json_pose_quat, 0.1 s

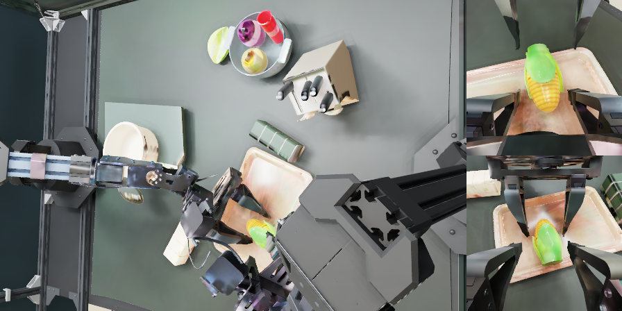R -133 -117 64, 46 59 -67, 79 -62 0, 55. L -102 -81 19, -45 -58 -68, -79 61 0, 55. Camera 0 -500 746, 4 55 -84, 4 -84 -55
{"right": {"position": [-0.133, -0.117, 0.064], "rotation": [0.178, -0.821, -0.401, -0.365], "gripper": 0.055}, "left": {"position": [-0.102, -0.081, 0.019], "rotation": [0.358, 0.404, -0.823, 0.176], "gripper": 0.055}}

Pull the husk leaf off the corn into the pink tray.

{"right": {"position": [-0.133, -0.116, 0.064], "rotation": [0.179, -0.820, -0.409, -0.359]}, "left": {"position": [-0.112, -0.084, 0.038], "rotation": [0.369, 0.410, -0.813, 0.187]}}
